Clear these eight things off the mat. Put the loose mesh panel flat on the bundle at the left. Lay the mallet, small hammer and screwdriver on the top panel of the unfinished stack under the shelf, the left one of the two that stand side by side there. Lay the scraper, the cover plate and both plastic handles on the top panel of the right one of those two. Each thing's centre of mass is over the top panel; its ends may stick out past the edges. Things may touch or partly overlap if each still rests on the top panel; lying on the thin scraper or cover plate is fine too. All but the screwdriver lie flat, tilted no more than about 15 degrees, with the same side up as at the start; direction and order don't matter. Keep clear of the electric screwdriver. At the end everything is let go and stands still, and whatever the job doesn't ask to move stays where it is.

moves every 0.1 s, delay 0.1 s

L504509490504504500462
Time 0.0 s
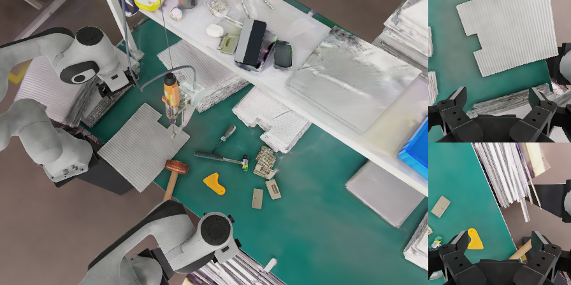C574 R500768249498600501414499449085e401682186 L415769376499600498416498445085e316682313

L507518480507507499462
L509524473509508500466
L508522476508507500476
L511519479507507502485
L512520477507507502495
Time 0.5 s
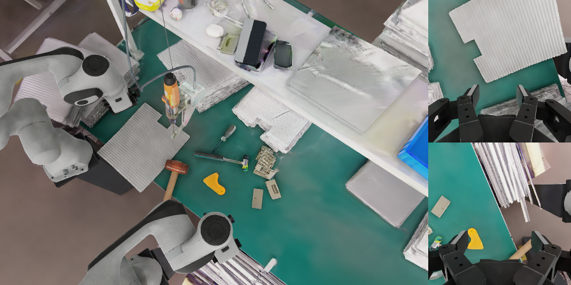C574 R500768249498600501414499449085e401682186 L419778365499599511409504458047e315683312

L512521477507507503500
L512520477506507503500
L513519477506506504500
L514519477506506504500
L515518476506506505500
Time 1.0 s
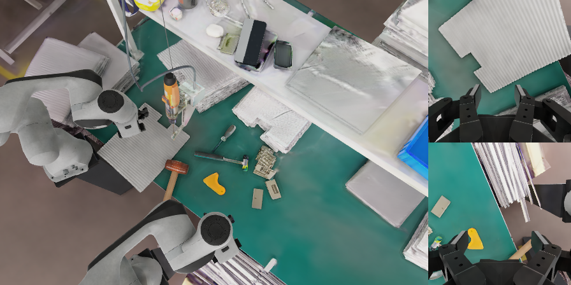C574 R500768249498600501414499449085e401682186 L426789352495597522404501471047e322680314

L515517476506506504500
L516516476506507504500
L515516476506507503500
L515516476507506503500
L516516476507507502500
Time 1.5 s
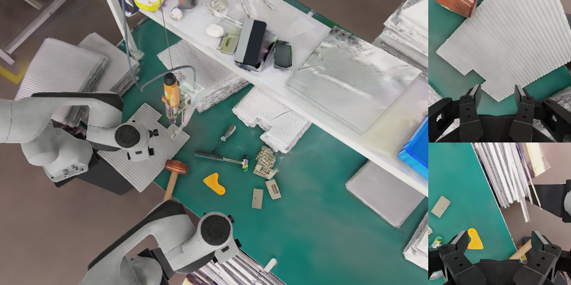C574 R500768249498600501414499449085e401682186 L433797339492594534401497483047e336676316

L516516475507507501500
L516515475507507501500
L515514475507508501500
L516514474507508500500
L515514476508507499500
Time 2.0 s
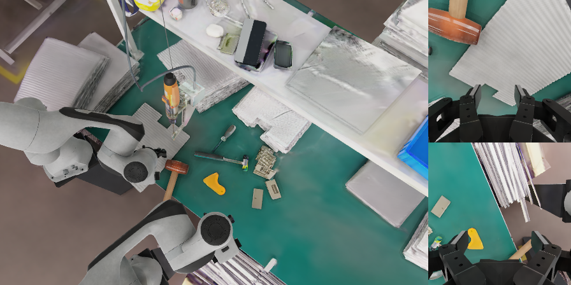C574 R500768249498600501414499449085e401682186 L441805325496589546400497498047e353676320

L515515475508507499500
L516515475507508499500
L517515476507508498500
L516515476508508498500
L515515475508508498500
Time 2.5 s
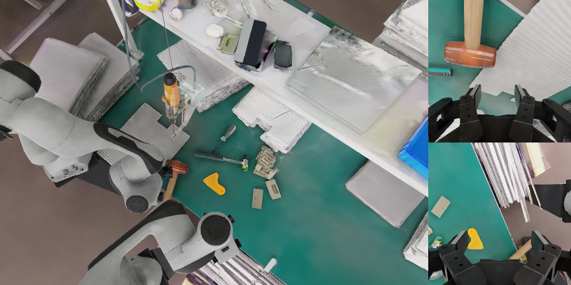C574 R500768249498600501414499449085e401682186 L448813312506582558401498513047e373679327

L510509485505505498500
L509508490504504498500
L508509491504504499500
L508512485504504499500
L507510490503503499500
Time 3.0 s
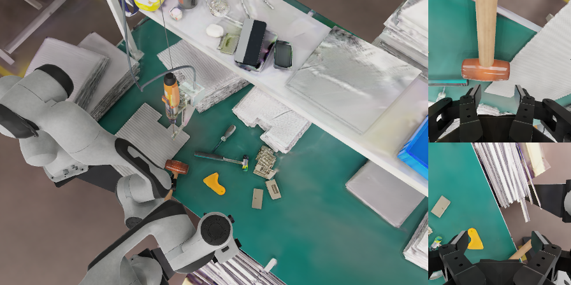C574 R500768249498600501414499449085e401682186 L452819304514576563402499522047e387685329

L507506497502502498500
L504507498502502499500
L503508497
L503507496501501499500
L504506498501501499500
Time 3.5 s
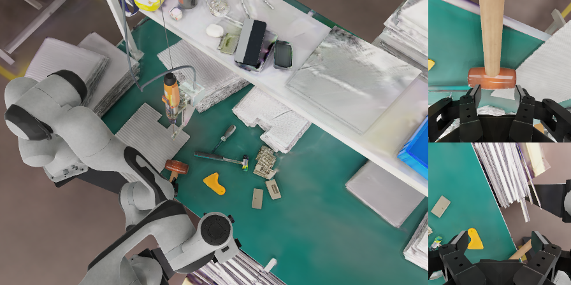C574 R500768249498600501414499449085e401682186 L454822303517574564403500525047e394689329

L503507498502502500500
L503507498
L503503498
hold
hold
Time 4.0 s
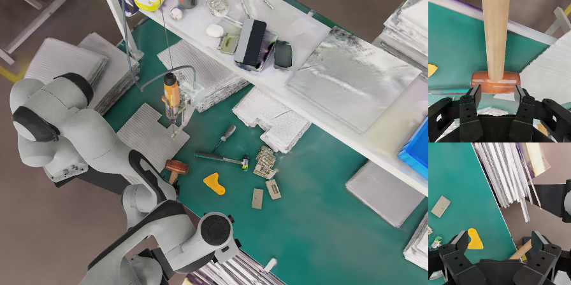C574 R500768249498600501414499449085e402682187 L455824302518574565404500527047e397691328

hold
hold
R503510508502498503474 L502512503
R506520516505496506474 L503524506500501499500
R509528522506495508478 L504534508
R509526521506495507488 L505532508
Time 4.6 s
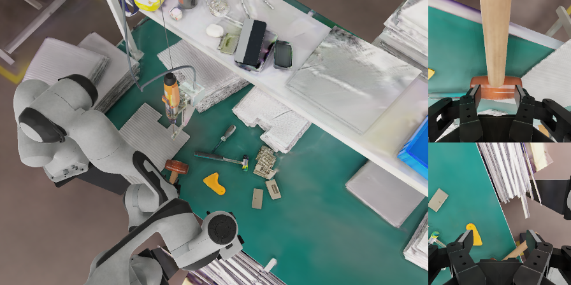C574 R502776254491599506417496445063e409679190 L456832304519573565404500528047e401694329

R506523520506495507500 L506522506
R506523519506495507500 L504517504
R508525519505495507500 L501509502500501500460
R508525521505495506500 L501503500500501500460
R507525521506496506500 L501500499500500500460
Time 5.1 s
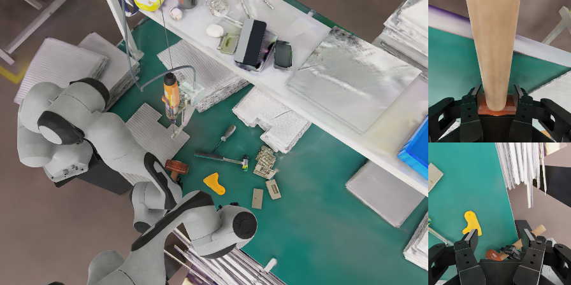C574 R505789264478597513423491437060e427675199 L457839307520573566404500529033e406700329

R506524520507496506500 L500500499500500500467
R507524519507495506500 L499500500500500500472
R508524520507495506500 L499500500500500500472
R508525521508495506500 L499492500500500500472
R508525521508495505500 L499485500
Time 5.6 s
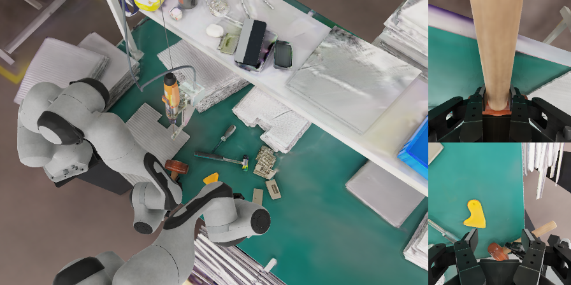C574 R507801274466591523430492429060e443675212 L457839306519573566404500528028e404698329

R507525520508496505500 L501471500
R507524521508496505500 L501463500
R507525520509495506500 L500475500
R507524519508495505500 L499492500
R505515511505498503500 L499504500
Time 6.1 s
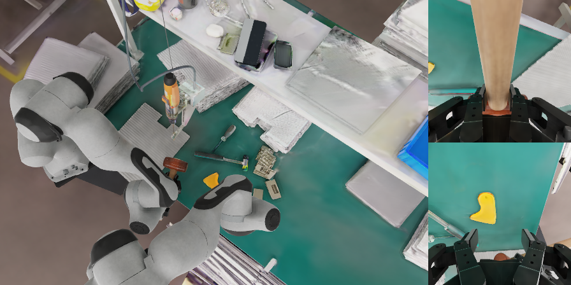C574 R510815284456584532437496423060e457681225 L457827306520573565404500529028e397691329

R502512510504499502500 L502501501
R501511510504498502500 L504497500
R502516510504497503500 L502497500
R503513508503498502500
R501508506
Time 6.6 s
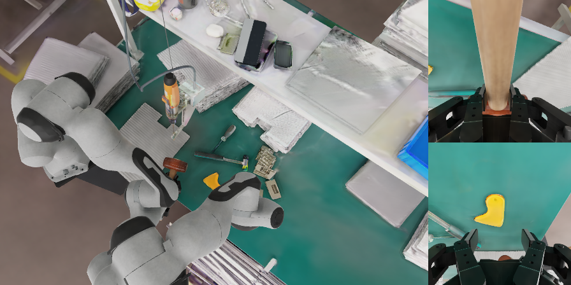C574 R511822288452580535439499420060e465686231 L457828306520573565404500529028e398692329

R500506504502500501500
R499508504
R501509503
R501507503501499500500
R500507504
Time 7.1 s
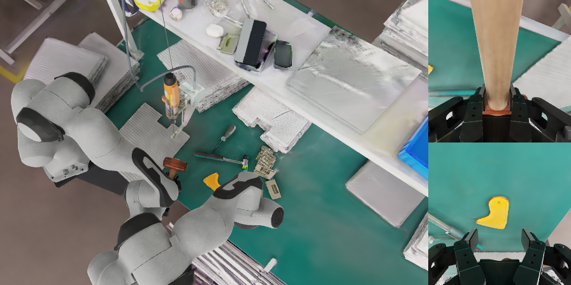C574 R511825290451579537440500420060e467688233 L457828306520573565404500529028e398692329

R500507503501500501500
R501504502
hold
hold
hold
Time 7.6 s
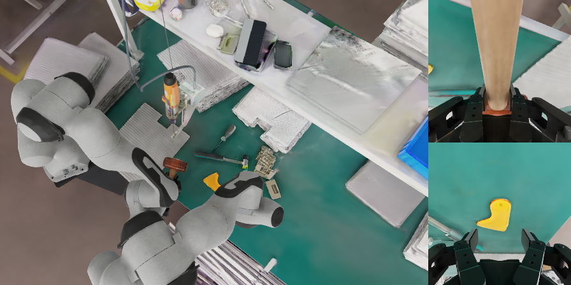C574 R511826291450578537440500420060e469690235 L457827306520573565404500529028e396690329

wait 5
R496511502 L498490510500501500490
R492521504 L495479521500503499490
R492523504 L495479521
R493521505 L493483521500503499490
R495519505 L494487521500504500490
R495519504 L494484529500504499490
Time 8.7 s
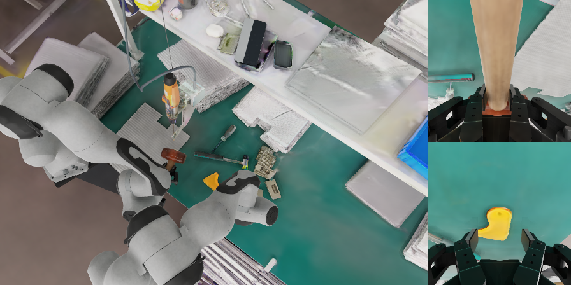C574 R507836293450578538440500420060e472693238 L455818317524572565406501534028e383683329

R496516503 L495482531499504499490
R500505502 L495484528499504499490
L495485529500504499490
R501500500500500499460 L497485530500504499490
R500500500500500500460 L498486530499503499490
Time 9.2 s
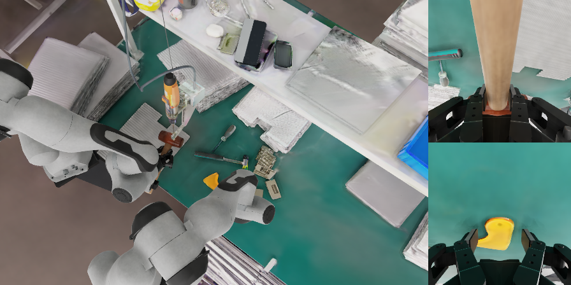C574 R506840294450578537440500420056e474695240 L452809334530570564409502541028e364676325

R500500500500500500460 L499486530499503499490
R500500500500500500460 L500486530500503499490
R500500500500499499463 L502487529500503499490
R499500500500499499464 L503487531499503499490
R499492499499500500464 L505488532
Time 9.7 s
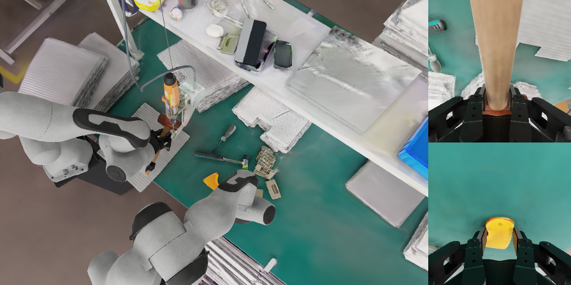C574 R506840293450578538440500420036e473694239 L452802350534570563411503545028e353675322

R499484499499500500464 L506488531
R499471499 L508489530500501500490
R499464498 L510489530
R499478497 L511490531
R499494498 L513491531498501500490
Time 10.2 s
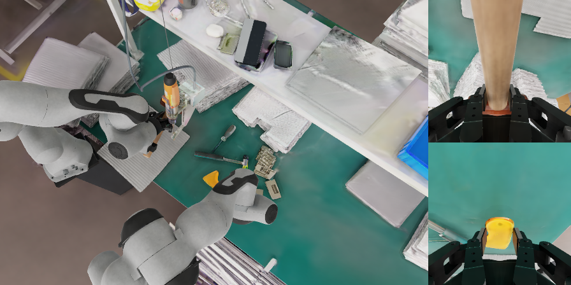C574 R507827294450578538440501420036e469690236 L455796367535569563411503546028e352674324

R498506498 L514493530
R500503499 L514493531
R501498500 L514494530499501501490
L514494530
L514494531
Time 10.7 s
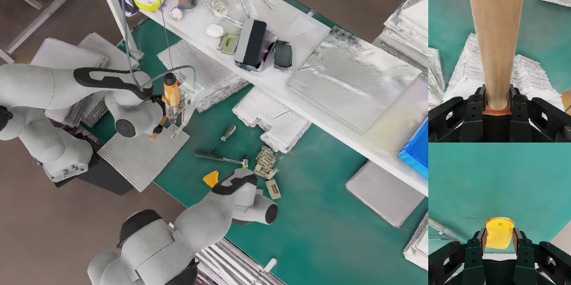C574 R506828293450578537440500420036e468689235 L461793384534571562411502546028e356675331

L515494532
L515496531499501501490
L515497531
L515499532
L515500532498501500490
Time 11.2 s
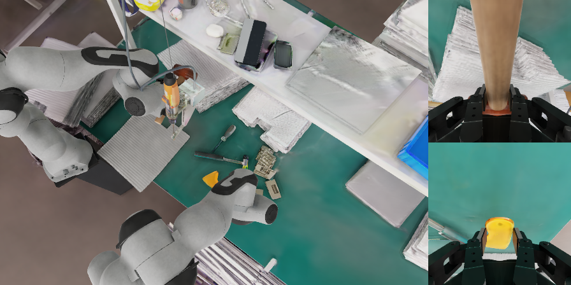C574 R506828293450578537440500420036e468689235 L468791400533571562412501547028e363676340

L515504532
L514506529499501501490
L510504518
L508507510
L505509510
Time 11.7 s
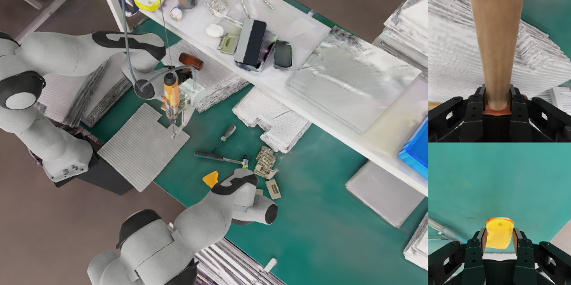C574 R506828293450578537440500420036e468689235 L473793412533573560412500548028e369679349

L505513512
L506511511499500500490
L505505506
L504504503
L502506502
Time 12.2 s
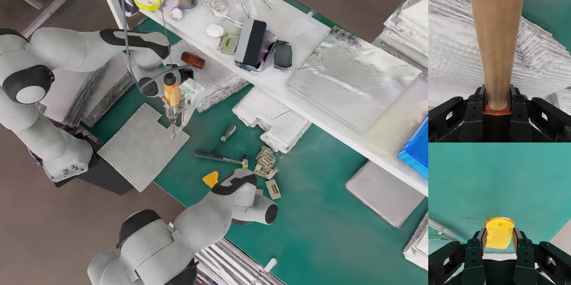C574 R506828293450578537440500420036e468689235 L474797416532573560412499548028e373681353

L502508502
L502507502
L502506502
L502504501
L502502501
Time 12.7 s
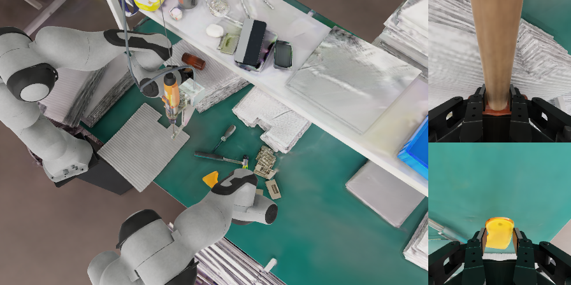C574 R506828293450578537440500420036e468689235 L474801417532573560412500548028e374682355

L502499501500500499515
L502499501500500499515
L501499500499500500515
L500501499499500500508
hold
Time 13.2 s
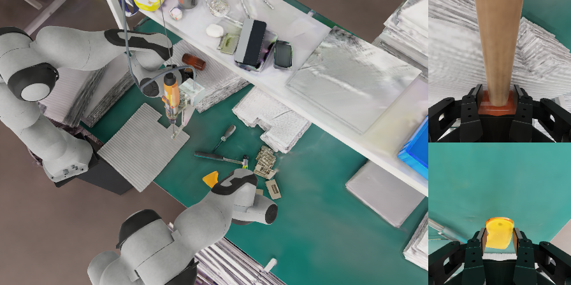C574 R506828293450578537440500420036e468689235 L475800417533573560412500548043e375682355

hold
hold
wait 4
R505490512500503500490
R510480523500506500490
R512477532501507499490
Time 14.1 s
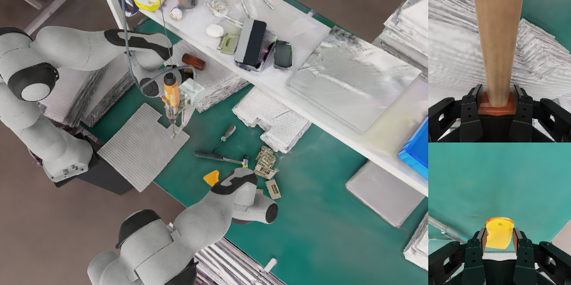C574 R508824298451578539437500422036e468689235 L475801417533573560412500548043e375682355

R511485530500507500490
R511492529500507500490
R513491530500507500490
R513490531500508500490
R513491531500508500490
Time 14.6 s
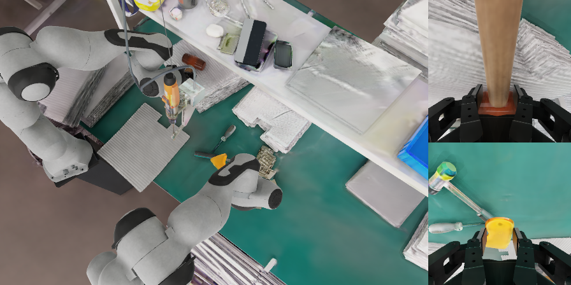C574 R514817313457578545427499431036e466689237 L475801417533573560412500548043e375682355

R513492531501507500490
R513491531501507500490
R514490531501507500490
R513490531501507500490
R513490531501507500490
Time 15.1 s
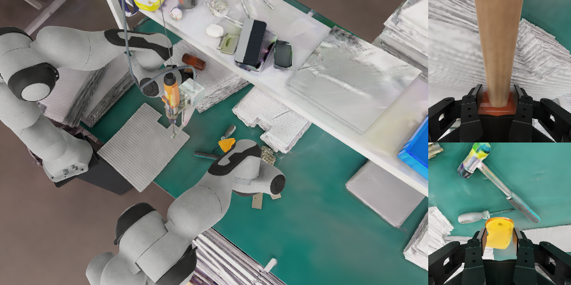C574 R521811329463578551419500441036e467691241 L475801417533573560412500548043e375682355

R513490530501507499490
R513490531501507500490
R513490531501507500490
R514492531501507500490
R514491531500507500490
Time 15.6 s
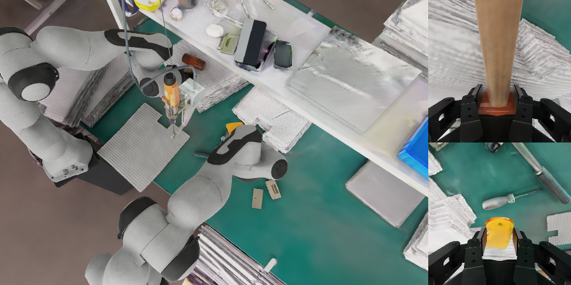C574 R528804344470578556412501452036e468695246 L475801417533573560412500548043e375682355

R512492531500508500490
R513492531500508500490
R513494531500508500490
R515495532500508500490
R515501532499508500490
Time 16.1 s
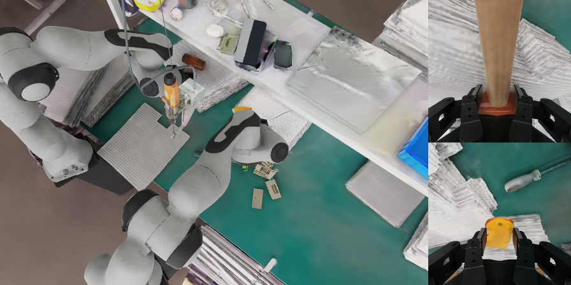C574 R534800361478577560406501465036e469700251 L475801417533573560412500548043e375682355

R513505529499507500490
R509505519499505500490
R507509512500504500490
R506511508
R506514510500503500490
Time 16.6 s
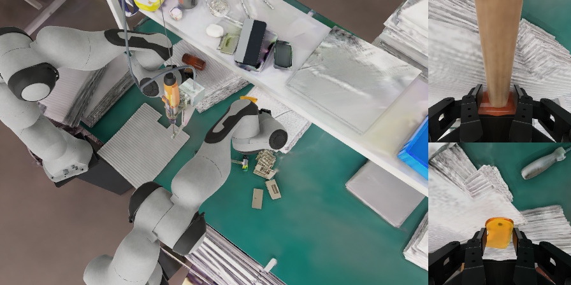C574 R538803370483578560404500473036e471707257 L475801417533573560412501548043e375682355

R504512510
R503506507
R502506503
R502507501
R501509502
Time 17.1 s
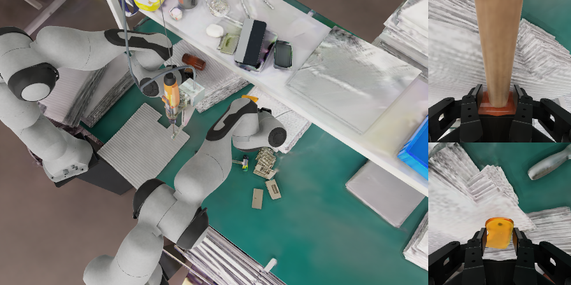C574 R539807372484578560403500475036e472710260 L475801417533573560412501548043e375682355

R502508503501501500490
R502507502
R501505501
R501502501
R501501501501501500520
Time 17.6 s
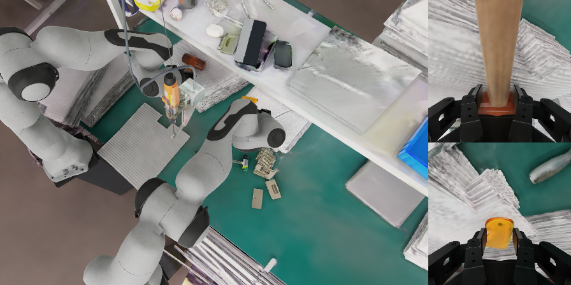C574 R539809373485578560403500475036e473712261 L475801417533573560412501548043e375682355

R501501501500501500520
R501501500500500500520
R501501500500500500513
hold
hold
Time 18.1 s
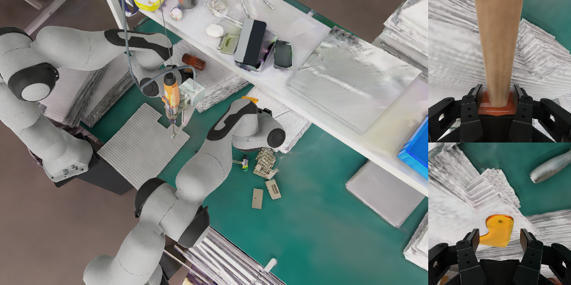C574 R540809373485578560403500476056e473711260 L475801417533573560412501548043e373681354

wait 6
R501488492 L498487493
R502477484 L496474486500501500500
R502475474499502500506 L497468477499503499500
R501485470498502500506 L498475472498503499500
R499498479498502500505 L499490481
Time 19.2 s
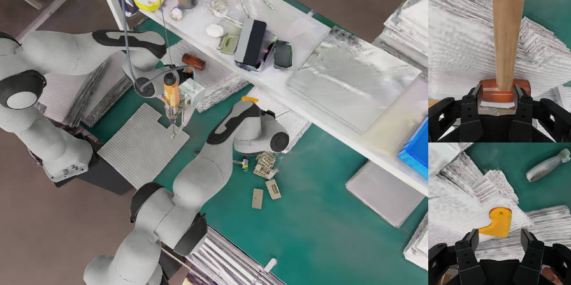C574 R541801365486578560402499478062e471705255 L475790409536574557414503551043e368678348

R500501479498502499500 L504494481497503499500
R501500473498503499500 L507494476495504498500
R501503464498504500500 L512496470493505497500
R501504464499504500500 L514498471493505497500
R501507467498503500500 L518505474490506496500
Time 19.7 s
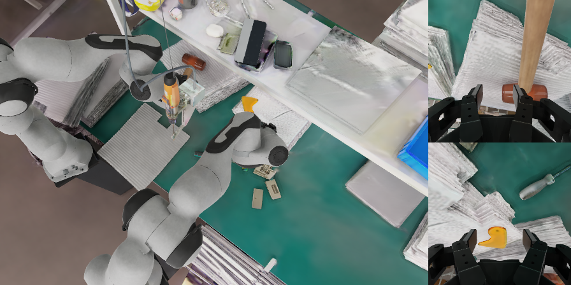C574 R542802351490580559401499484063e469698249 L480787395543577547418511557043e367677344

R500508468498503500500 L519508477488506495500
R500507468498504500500 L522509480487505495500
R501507467498504499500 L524509482487505495500
R500507467498503499500 L526510483487505495500
R501507468499504500500 L526512483486505495500
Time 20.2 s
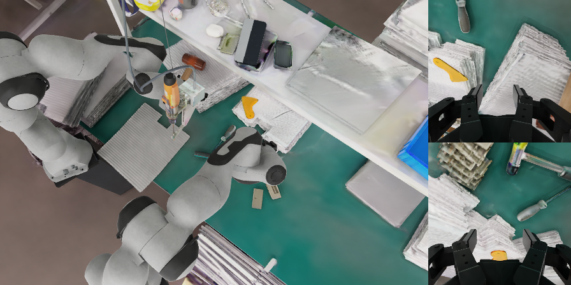C574 R543807334494583556400499491063e467693244 L492792384554581524426532559043e373681352

R502507467499504500500 L525514484486505496500
R502506466498503499500 L525513485486505496500
R501504467498503499500 L526514486486505496500
R501504468498504500500 L527514486487505497500
R501506467498504500500 L526516486488505499500
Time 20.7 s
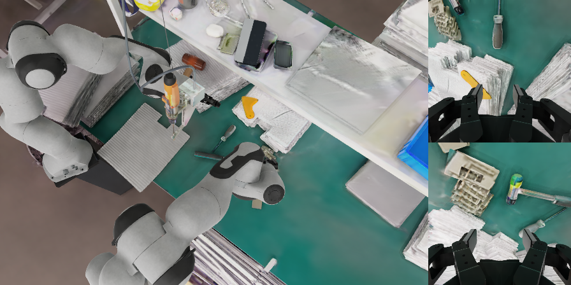C574 R545810318498584553400499498063e466689238 L506799376561579498434552554043e379691370

R502506467498504500500 L525516485489505501500
R502505467499504500500 L523516485492505504500
R502505467499504499500 L521519485494505507500
R502506467498504499500 L517520485499504512500
R501507468498504500500 L514521485503504516500
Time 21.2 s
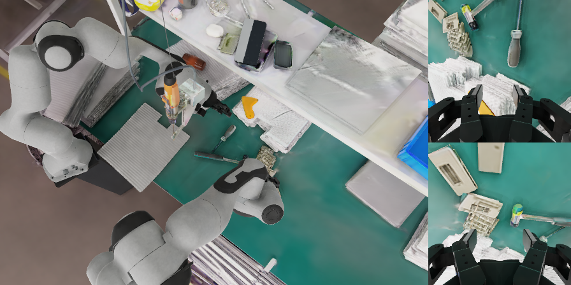C574 R547814300503586550400499506063e465687234 L516810368552583482433553552043e385705384

R501507469498504500500 L508520489507503517500
R502507469498503500500 L505519491508503516500
R500504481 L501513498505501509500
R500504486499502500500 L502512500503500505500
R501506486 L499515502503500504500
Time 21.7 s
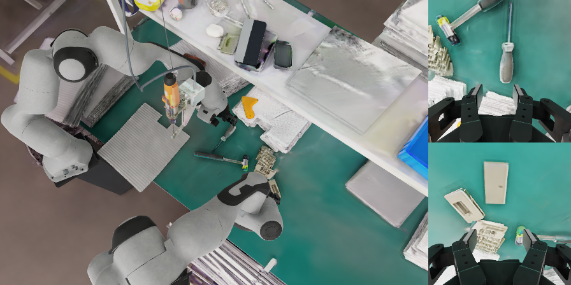C574 R548817289505588548401499511063e465686231 L519817364532594489426532559043e395708378

R501508482499503499500 L500517499503501505500
R501506486 L503510497503501503500
R500507493 L501503501
R500508496 L500501502
R501508496499501500500
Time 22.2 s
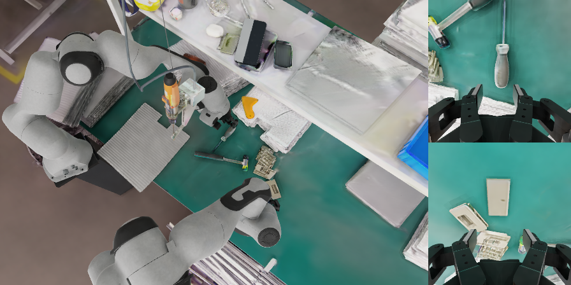C574 R548821283506588547401500514063e466686231 L519822363527596492426526562043e398710377

R501506496
R500506497
R500507496
R501506497
R501502499
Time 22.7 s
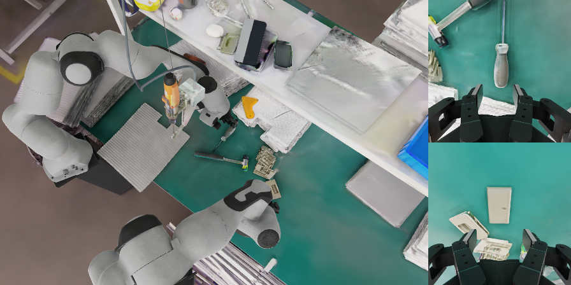C574 R548825281507589546401500514063e468687232 L519822363527596492426526562043e398710377

hold
hold
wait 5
R499514502 L502511499
R499528503 L504522497500501500500
R501537505 L507529496
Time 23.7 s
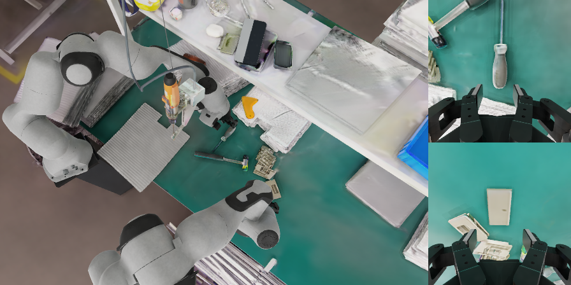C574 R548830281507589546401500514063e470689233 L519826363527596493426525562043e400712377

R504532507 L508527497499502500500
R504518507 L507519500
R502512504 L505516499
R501506501 L503512499
R502502501 L503510499
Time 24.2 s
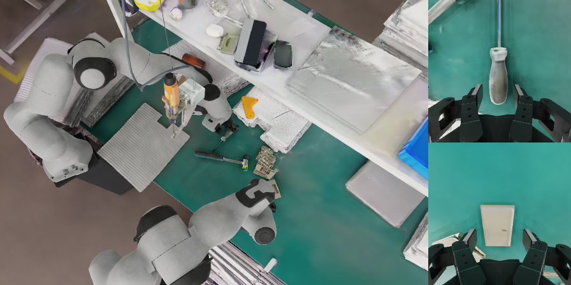C574 R548840283507589546401500514063e476696238 L521837361526596491427526563043e405719377

R501500501500501500460 L503504501
R501500501500501500460 L502501501
R500501500500500500460
R500501500500500500460
R500501500500500500460
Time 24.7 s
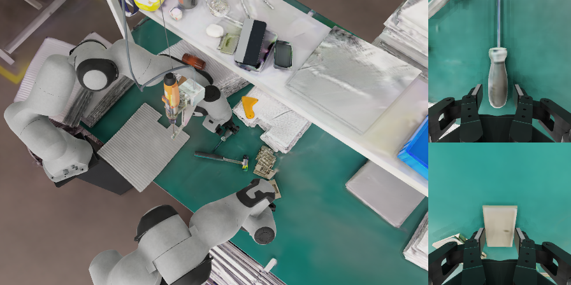C574 R548840284507588546401500515039e477696238 L521838362526596492427526563043e406720377

R500501500500500500461
R500501500500500500461
R500501500500500500461
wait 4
L500500500500500500460
L500500500500500500460
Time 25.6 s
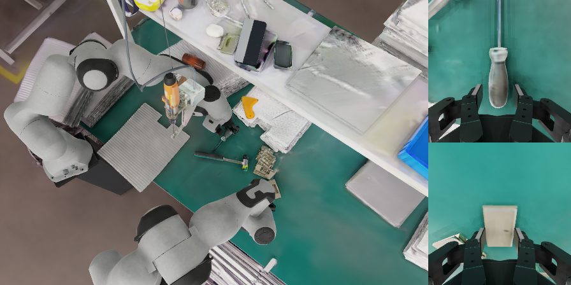C574 R548840284507588546401500515039e477696238 L521838362526596491427526563039e406720377

L500500500500500500461
L500500500500500500471
L500501500500500500474
L500500500500500500474
L500500500500500500474
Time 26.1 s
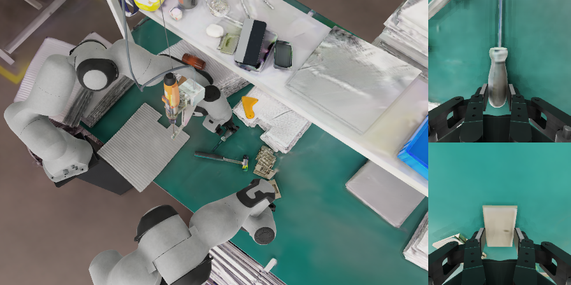C574 R548840284507588546401500515039e475695237 L522838362527596491427526563026e405720377

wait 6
R500493500
R500485500
R500470500 L500492500
R499461499 L500484500
R498474499 L499480500
R497492498 L498483500
R498504498 L498490499
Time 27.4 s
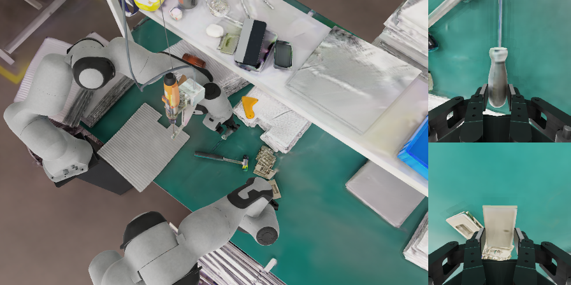C574 R549828284507588546401500515039e470690234 L522831362527596492427526563026e404717377

L499492499
R502496501 L499491499
R500497500 L499491499
R499498500 L498491500
L498492500
